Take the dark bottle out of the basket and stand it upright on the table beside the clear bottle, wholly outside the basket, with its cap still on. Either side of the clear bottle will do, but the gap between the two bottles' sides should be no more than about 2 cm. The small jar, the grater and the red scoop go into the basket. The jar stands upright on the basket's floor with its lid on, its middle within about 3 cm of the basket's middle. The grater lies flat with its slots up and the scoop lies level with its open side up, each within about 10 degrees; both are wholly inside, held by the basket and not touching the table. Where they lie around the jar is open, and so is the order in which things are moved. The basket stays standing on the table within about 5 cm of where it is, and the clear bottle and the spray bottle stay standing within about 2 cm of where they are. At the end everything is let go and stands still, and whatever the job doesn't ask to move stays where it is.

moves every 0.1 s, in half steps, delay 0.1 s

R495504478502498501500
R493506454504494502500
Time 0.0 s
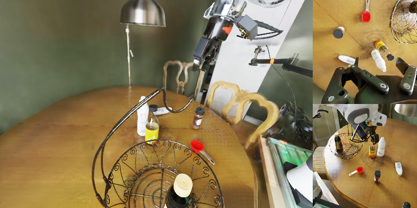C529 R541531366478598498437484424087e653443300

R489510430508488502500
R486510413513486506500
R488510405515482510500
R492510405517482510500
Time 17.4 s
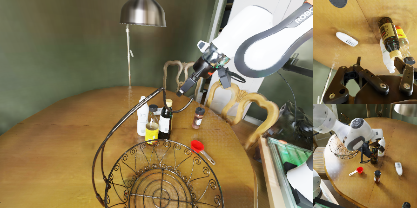C529 R530556380455586525455502411080e639442313

R467512597497472474500
R458528602499470475500
R456544601501466476500
R456556601501462476500
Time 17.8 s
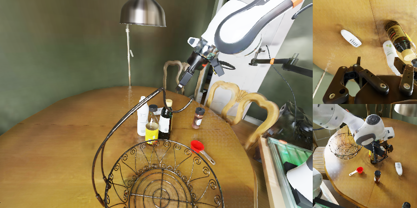C529 R529556391462591515469503405080e633443317

R460566598502458477500
R462572597501456479500
R469580596502454481500
R473584593502454483500
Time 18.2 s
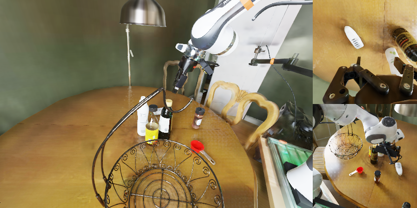C529 R526564400468595506491503401080e617447321

R476590586501454485500
R476592582499456484500
R477596576498458486500
R476596573499462488500
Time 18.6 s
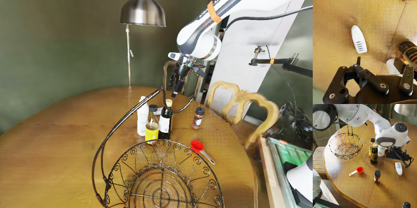C529 R525577410475597498518503402080e603455329

R479574558499474493500
R481570553498480495500
R484562548498482495500
R485558544497484496500
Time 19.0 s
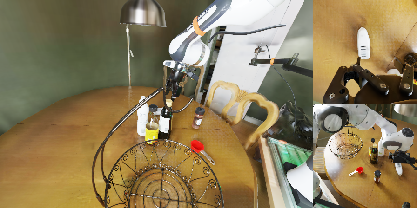C529 R524586416479598495531502405080e595462335

R487548540497488496500
R489546537498492499500
R488542534
R490538531
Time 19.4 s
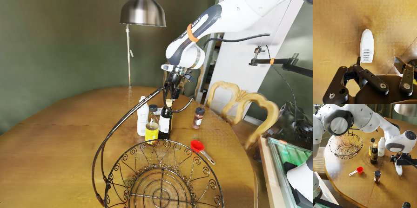C529 R523591419481598494536501407080e593466338

R491536529498498499500
R491534529
R491534527
R493534528
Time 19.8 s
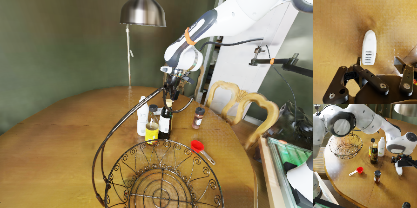C529 R522594421481598494538502408080e591469340

R494532526
R496526522
R495522520
R494518517
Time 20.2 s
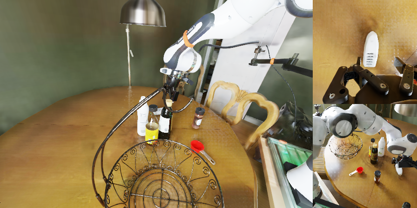C529 R522596422482598494538501408080e590470341

R495516515
R495516515
R498516514
R499512511
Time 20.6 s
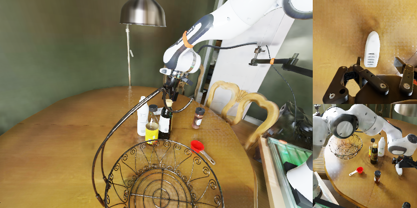C529 R522597423481598493538501408080e590471342

R499506506
hold
R498496499
R499496497
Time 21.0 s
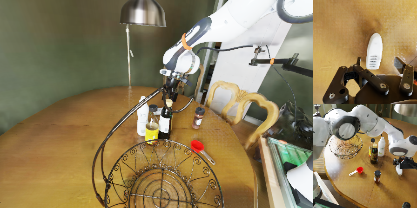C529 R521598424481598493538501407080e589473344

R502496496
R504498497
R504498497
R504498497
R504498497
R504498497
R504498497
R504498497
R504498497
R504498497
R504498497
R504498497
R504498497
R504498497
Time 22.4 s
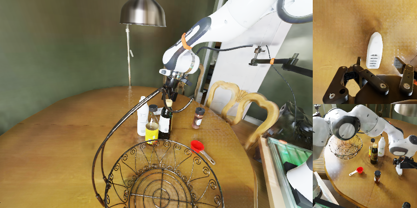C529 R521598424481598493538501407080e589473344

R498522495
R492548494
R487568494
R480584499
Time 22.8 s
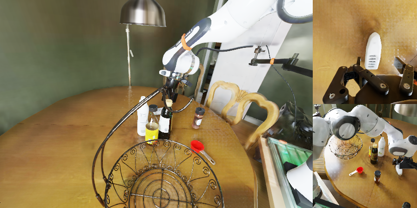C529 R521601422482598491538499408080e588474344

R477582507
R475572515503504504500
R474550521504504506500
R474530525504504506500
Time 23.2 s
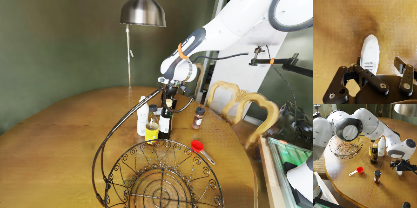C529 R521609419485598491539497408080e586477345

R475518528505504507485
R476512526505504509485
R479514525503504508489
R482516520501504507500
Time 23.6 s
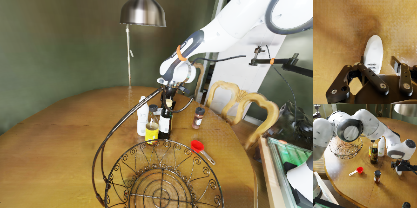C529 R520610420484598492538498408066e585479345

R485518517502502505500
R489514514
R491508509
R494502504
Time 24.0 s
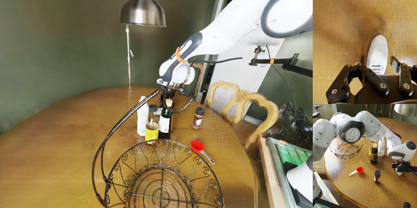C529 R519613422482598493536500407065e585481347

R496496503
R500494500
R503494499
R504496497500500500460
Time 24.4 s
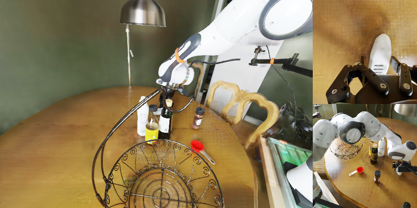C529 R518613423481598493537500407065e585482347

R504498497500500500460
R504498495500500500460
R504498495500500500460
R504498495500500500460
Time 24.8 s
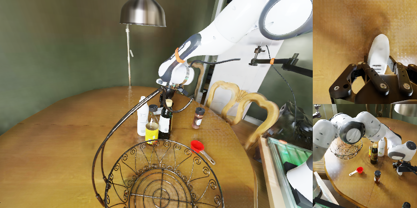C529 R518613423481598493537501407052e585482347

R504498495500500500460
R504498495
R504498495
R504498495
R504498495
R504476495
R502456496
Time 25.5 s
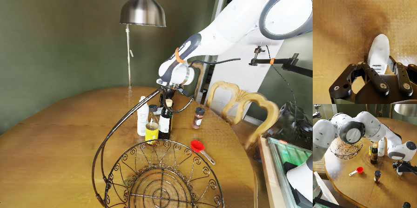C529 R518613423481598493537501407052e585481347

R501438498
R502426496
R507442495
R512464493496500494490
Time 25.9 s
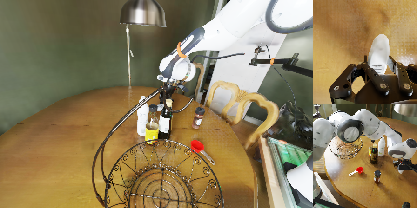C529 R516605424478597494537503407052e587478346

R515482492495500491490
R514494494496500489490
R513498495498500490490
R512498497497502492490
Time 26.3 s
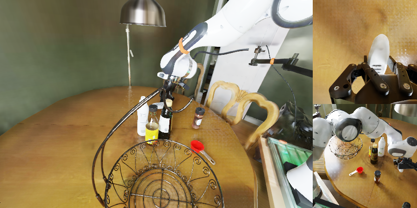C529 R517603423479597494538502407052e588476345

R508496497499502493490
R503496499
R498496499
R496496500
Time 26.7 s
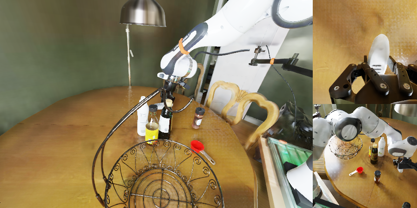C529 R519603423482598493537501407052e588476345

R496498503
R498498504
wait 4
R505478489
R513456477499502502490
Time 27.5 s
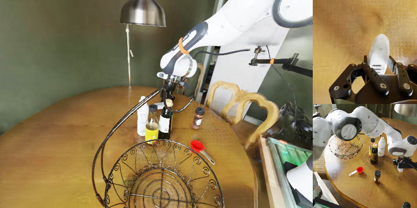C529 R519602422482598493537501407052e588475344

R524434465
R532420451497506501490
R539414441
R543414434
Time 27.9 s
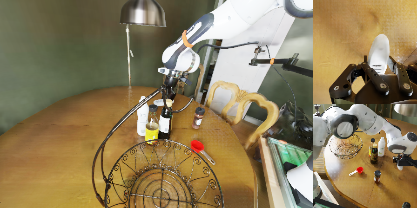C529 R520592420481598493535500406052e592468340

R544418432500504500490
R543420430500506500490
R541424429
R540424426499504502490
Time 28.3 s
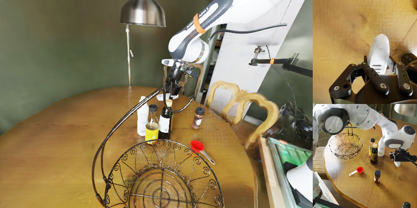C529 R524580412481598494533500406052e600459334

R538426425
R536426424498504504490
R533428423
R532430420
